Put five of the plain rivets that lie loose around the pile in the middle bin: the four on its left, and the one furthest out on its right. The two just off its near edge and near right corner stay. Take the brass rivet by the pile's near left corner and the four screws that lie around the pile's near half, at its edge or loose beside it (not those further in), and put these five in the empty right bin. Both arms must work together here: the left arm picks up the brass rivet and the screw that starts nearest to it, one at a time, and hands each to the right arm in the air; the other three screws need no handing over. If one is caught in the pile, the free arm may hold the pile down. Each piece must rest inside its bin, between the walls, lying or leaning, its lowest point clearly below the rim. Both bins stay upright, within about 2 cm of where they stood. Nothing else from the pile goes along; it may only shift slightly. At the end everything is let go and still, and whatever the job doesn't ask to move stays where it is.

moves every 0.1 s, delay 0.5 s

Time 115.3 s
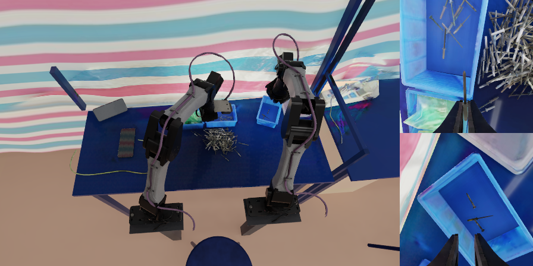C562 R578718407503598520558515420013 L506722391511598518515516402004

R482505481497499502500 L508533514502503499497
R475508473495499503500 L506530510502502499497
R475510471494499503500 L504529508
R472510470494499504500 L503530505
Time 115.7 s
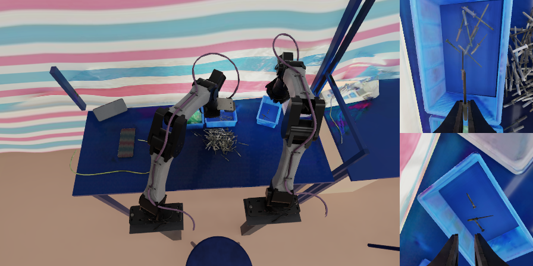C562 R578717407503598520558515420013 L511726398515596522503522402004

R472510469494499504500 L502528504
R469512465493499504500 L502526503
R478510473494500503500 L501523502
R478510473494500503500 L501521501499502500514
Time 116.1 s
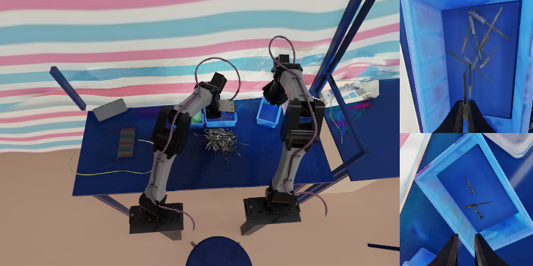C562 R573717402501598519559514421013 L513732401516596524501524403004

R476511470493500503500 L500519501499502501512
R471513463492500503500 L500519501499502501509
R477511471493500503500 L500519501
R478510471493500503500 L499514500
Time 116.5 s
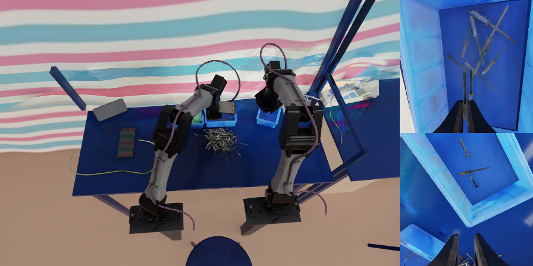C562 R563718393498599515562513422013 L514735402517595525501525403004

R477511469492501503500 L499509500
R472513461491500503500 L499505499
R477511469492500503500 L499505499
R479512469492500503500 L498491499
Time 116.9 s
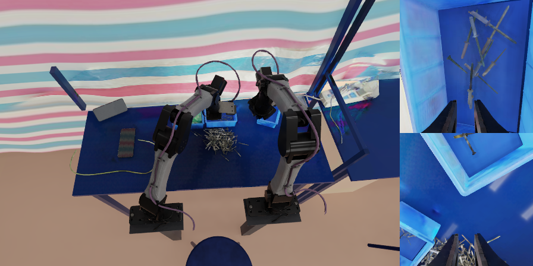C562 R555719385495599511563511423013 L514736402517595525500525403014

R478513467491501503500 L498477498
R476516462490500503500 L498466499
R477521465491500503500 L491458494501503500500
R483526471491500503500 L484453489502505502500
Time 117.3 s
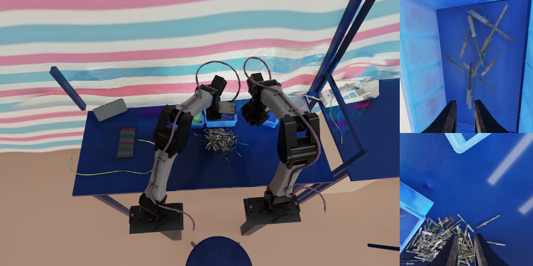C562 R547720378493599507565510424013 L513736402517596524500525403014

R490528478492501502500 L482458487501507502500
R494527485494501501500 L474473482500510505500
R496527489495501501500 L466488479499513509500
R498527490494501500500 L462499476498515510500
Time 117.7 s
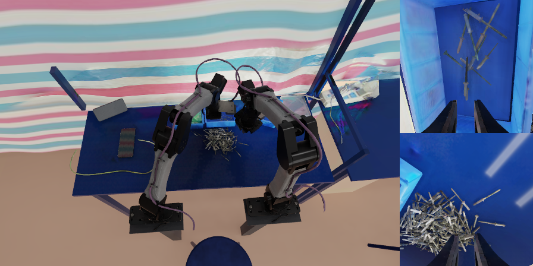C562 R539722369489599502566509425013 L513732401515596522500522403014

R499527491494501500500 L459504475498516512500
R500527491494501499500 L458504476499517512500
R501526490493500499500 L459502477500517511500
R501522490493500498500 L458501478501518511500
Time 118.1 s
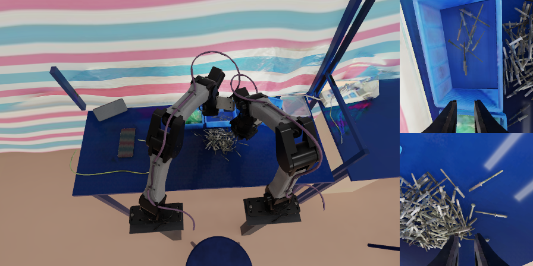C562 R535727365487599499566508426013 L509720396515596522492524403014

R502519489493500498500 L458501477501518512500
R502517488493500498500 L460502479501517512500
R503516488493501498500 L471502487501513509500
R503516487493501498500 L474503489500512508500
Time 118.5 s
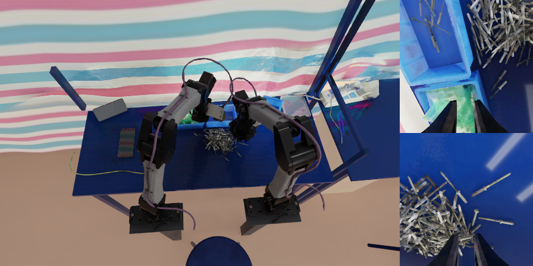C562 R535730365486599500566509425013 L498720387509598517476519405014

R503516487493500498500 L476504490500511507500
R503516486493500498500 L475504488500510507500
R504515486493500498500 L478503490500508507500
R504515486492500498500 L481502493501507506500
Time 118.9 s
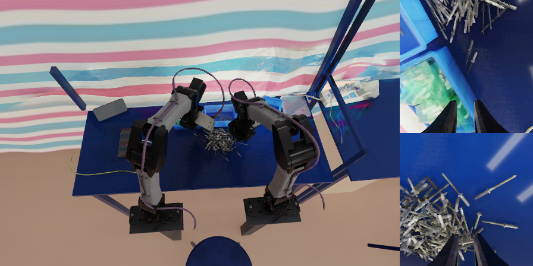C562 R534732366486599500566510425013 L487720379502599516460515409014

R504515487493500499500 L484503494500506505500
R503515487493500499500 L486503495500504504500
R504514487493500498500 L487502497500504504500
R504514487493500498500 L487503496500504504500
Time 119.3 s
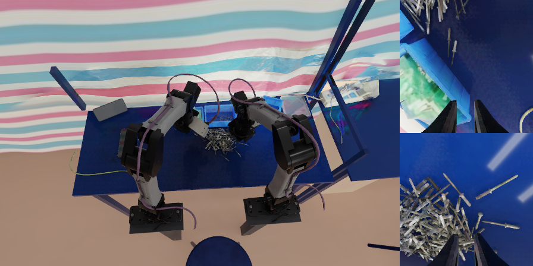C562 R534732366486599501566510425013 L482721375498599515451512414014

R504514487493500498500 L486503494500504504500
R504514487493500498500 L485504493500504504500
R504514487492500498500 L488503496500503503500
R504514487492500498500 L490502499501502503500
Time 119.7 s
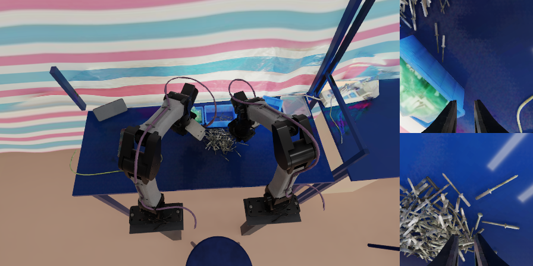C562 R534732366486599501566510425013 L479720373496599515446511416014

R504514487492500498500 L492502500
R504514487493500498500 L493503500
R504514488493500498500 L494503500
R503513489494500499500 L494503501
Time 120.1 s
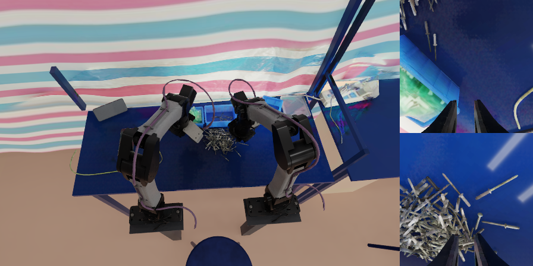C562 R534732366486599501566510425013 L477721371495599515443509418014

R503511489494500499500 L494503501
R503511489494500499500 L494503501
R504511489494500499500 L494503501
R504511490495500498500 L494503501
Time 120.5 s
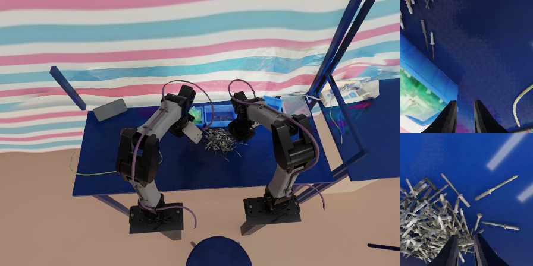C562 R534732365486599500566509425013 L476721371494599515442509419014

R504511490495500498500 L494503501
R504511490495500498500 L495502501
R503511490494500499500 L497501501
R503510490494500499500
R503509491495500499500
R503506492496500499500
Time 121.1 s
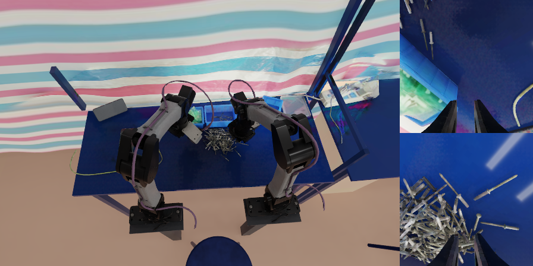C562 R534733365486599499566509425013 L476721371494599515442509419014

R503506493497500499500
R503506493497500499500
R503506493497500499500
R502505494
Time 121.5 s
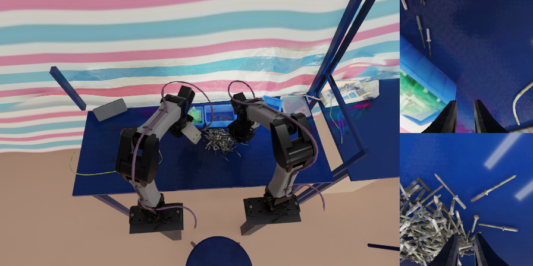C562 R534734365486599498566508425013 L475721371493599515442508419014

R502505494
R502504495
R501503496
R501503497
R501503497
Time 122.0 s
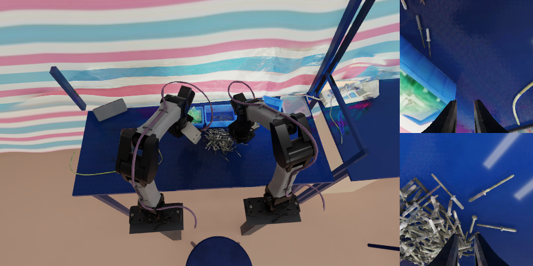C562 R534734364487599497566507425013 L475721371493599516442509419014

R500506496494501498500
R499509496491503497500
R499508497491503497500
R499506497495502499500
R499504497497501499500
R499504497
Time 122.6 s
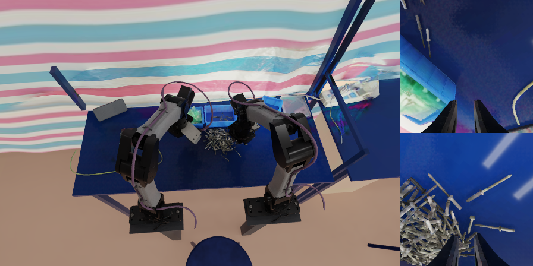C562 R534735363487599496566506425013 L475721371493599516442508419014

R499507497
R499509496
R500509497
R500508496
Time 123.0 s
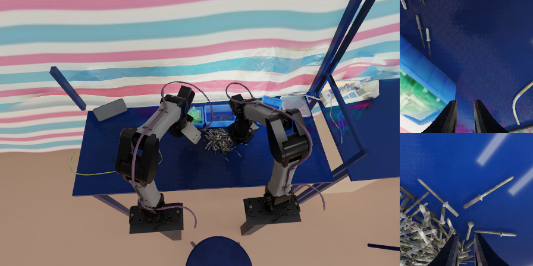C562 R534738363489599491565500424013 L475721371493599516442508419014

R500506496
R500505496
R500505495
R501505495
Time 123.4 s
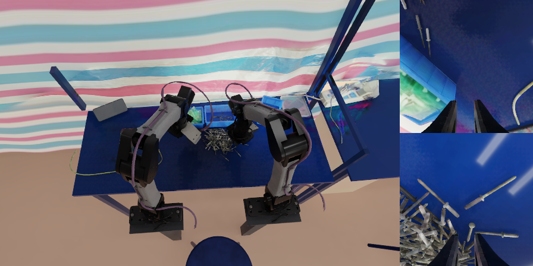C562 R534738363489599491565500424013 L475721371493599516442508419014

R501505495
R501504495
R501504495
R501504495
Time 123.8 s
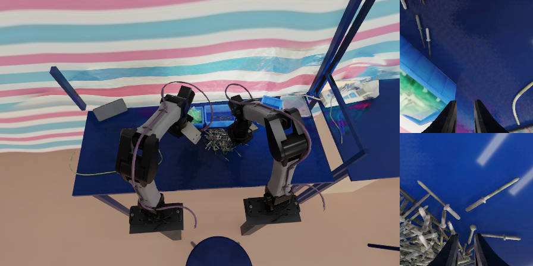C562 R534739363489599491565500424013 L475721371493599516442508419014

R501504495
R501504495
R501504496
R500503497
R500502498
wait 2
R500503497
R501506496497500500500
R501505497
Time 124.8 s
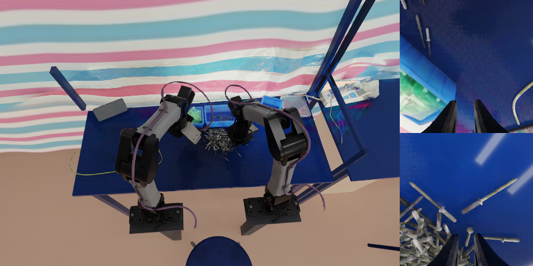C562 R534740363489599490564499423013 L475721371493599516442508419014

R501505498
R501504499498500499500
R501505498
R501507498497500499500
R500500500500500500500
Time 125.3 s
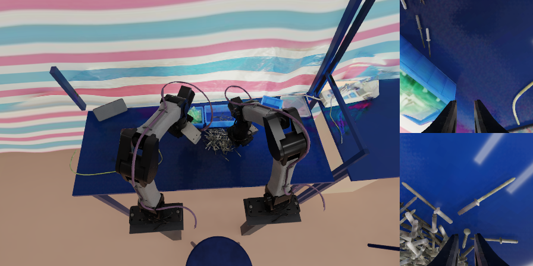C562 R534741362490599488564497423013 L475721371493599516442508419014

hold
R500499500
R500498500
R501497500
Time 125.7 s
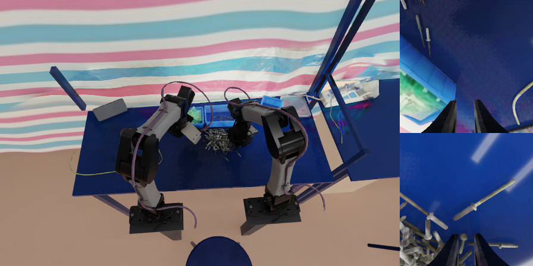C562 R534742361490599486564496423013 L475721371493599516442508419014

R501496500
R501495500
R501495500
R501494500
R501494500
R501495500499500500486
R501496499499500500486
R501497500
R501497500
R501497500
R501496501
R503497502
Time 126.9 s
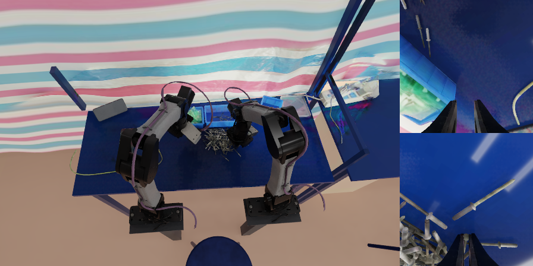C562 R534742361490598486564495423004 L475721371493599516442508419014

R504499503
R506498505
R507498505
R508497506
R509497507
R508493507
R507490506
R506481505
R505474504
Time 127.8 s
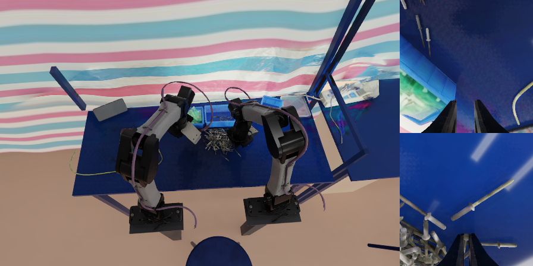C562 R534742361489598485564495423004 L475721371493599516442508419014

R506464505
R507457506
R508454506503499500497
R509454505
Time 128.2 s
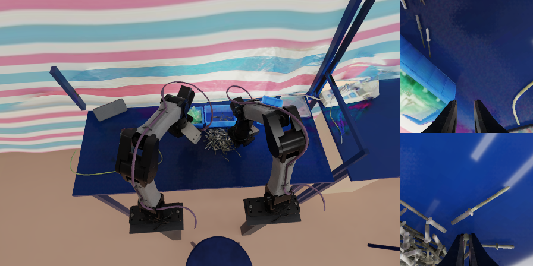C562 R536742362489598484564495423004 L475721371493599516442508419014

R510462502
R510469501
R509478500
R507483500
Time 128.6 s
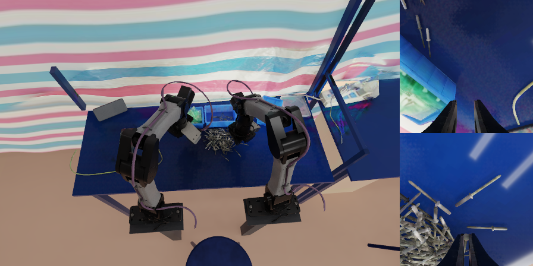C562 R536735363489598484564495423004 L475721371493599516442508419014

R506486501
R505486503503499499497
R505486504504499499497
R505487505504499499497
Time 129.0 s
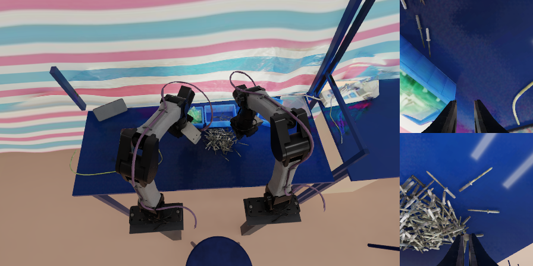C562 R537727364489598484564495423004 L475721371493599516442508419014

R504487505504499500497
R504487505504499500497
R504487505504499500497
R504487505504499500497
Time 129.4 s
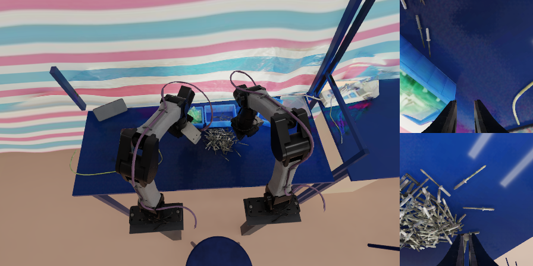C562 R537726363489598482564493423004 L475721371493599516442508419014

R504487505504499500497
R504487505504499500497
R504488504504499500497
R503492502
R502497500
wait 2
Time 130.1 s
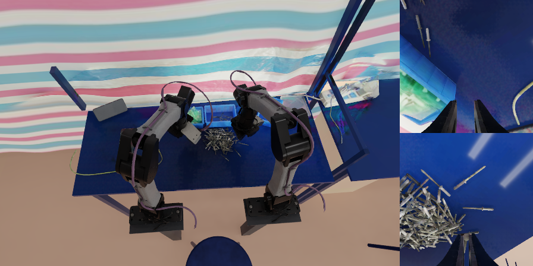C562 R537725364489598483564494424004 L475721371493599516442509419014

hold
R504500505501501499497 L506500501
R508500509 L512500502
R518499520504503498497 L526501504
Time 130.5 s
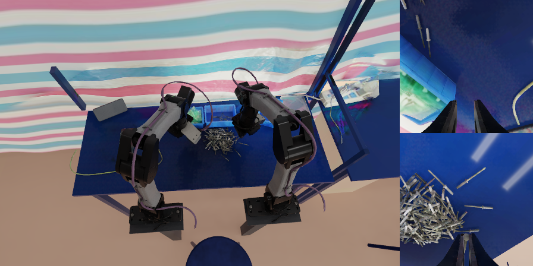C562 R538722364489598486565496424004 L475721371493599516442509419014

R525501528506504497497 L539502507
R523504525505503497497 L538503507500499499500
R524507528505502497497 L535508506
R524508531505501497497 L531510506499497500500
R528508537507502497497 L535512510500497500500
R520508529506501497497 L527510507
R520508528506501497497 L518515508
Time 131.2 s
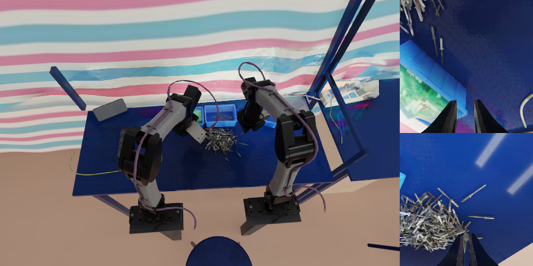C562 R544720370490599492561500421004 L482721372494598517440510420014

R522507531506502497497 L511520511
R527507538508503497497 L511527514
R522508530506502497497 L510523511
R521508530506502497497 L508520509
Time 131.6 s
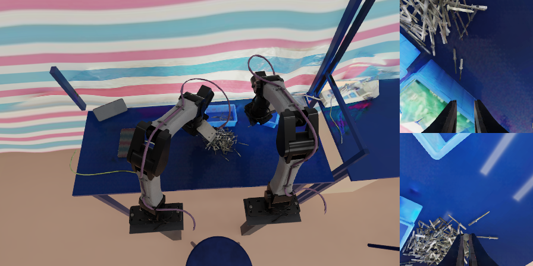C562 R553720379493600498558503419004 L491723374494598517441510420014

R522508532506502497497 L506518506
R527508539508502497497 L504522505
R522509530506502497497 L502522502
R522511531507502497497 L502521501
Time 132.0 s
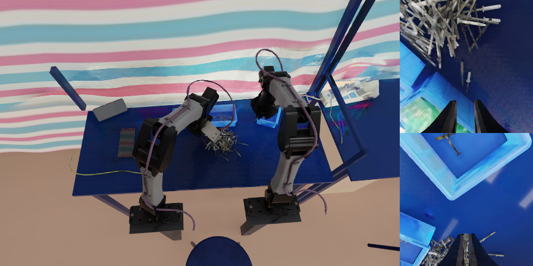C562 R560719387495600505555506417004 L494728376494598516441510420014

R522513533508502497497 L502519501
R525514539510503497497 L502519501
R524527535508503497497 L502518500
R517539530505501498497 L502515499
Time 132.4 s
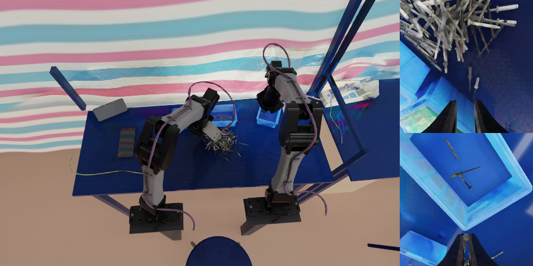C562 R568719395498599511553510416004 L496731378495598518442512420014

R508538524503500498497 L502512500
R504540518 L501511499
R502539514 L501511499
R502536510 L501511498
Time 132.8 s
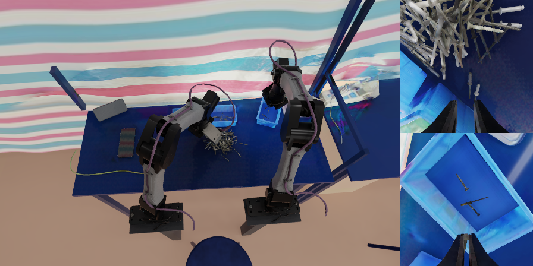C562 R575721402501599517550514415004 L496734378495598518442512420014

R501535508 L501511498
R501527506501500500514 L501511498
R500520505501500500510 L501511498
R500516504501500500506 L501511498
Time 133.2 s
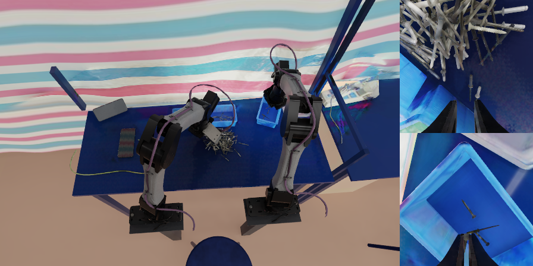C562 R578729408502598519550516415004 L496735378495598519442512420014

R500516503 L500510498
R500516502 L500506499
R500516501 L500502500
R500516501
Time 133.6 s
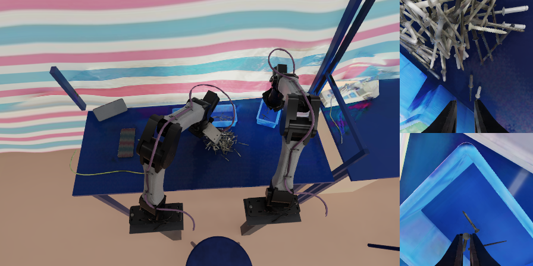C562 R578734409503598520550516415010 L496735378495598518442512420014

R500511500
R500505500
R499490499
R499478498
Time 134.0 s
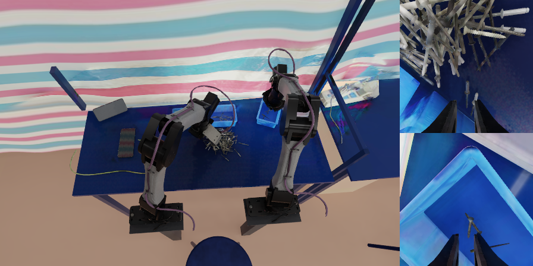C562 R578735410503598522550517415013 L496737378494598517442510419014

R499474500
R499470501
R499471500
R499474500
R499477500
R499481501
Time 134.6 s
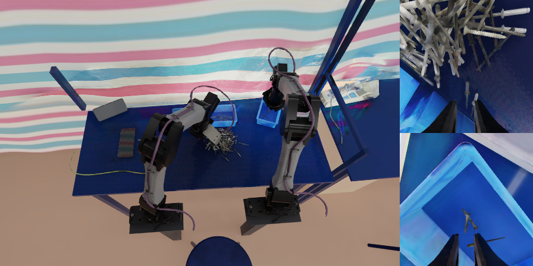C562 R578732408503598519550515415013 L495738378494598517442510419014

R499484501
R500487502
R500487503
R500486504
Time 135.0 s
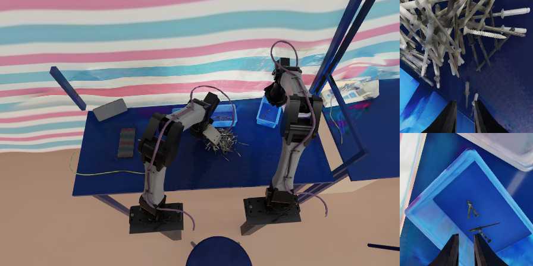C562 R578725408503598519550515415013 L495738378494598517442510419014

R500484505503500500500
R500486504503500500500
R500488504503500500500
R499492503
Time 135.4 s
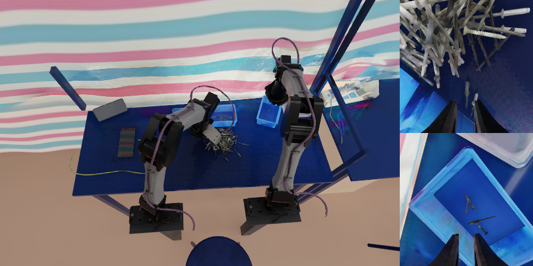C562 R578722407503598518550514414013 L495738378494598517442510419014

R500493504503500500500
R500493505504500500500
R500493506504500500500
R500493506504500500500
